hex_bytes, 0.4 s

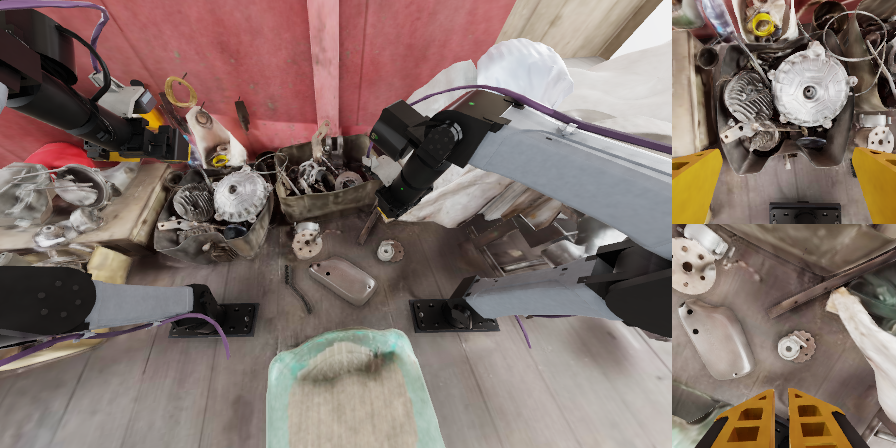R 121 375 285, -12 97 21, 80 -3 60, 5. L -370 269 346, -2 88 47, 100 1 2, 93. Camera 618, -1 84 54, 100 1 0

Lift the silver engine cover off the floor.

907639A1488673B63DF28800800800800800800000
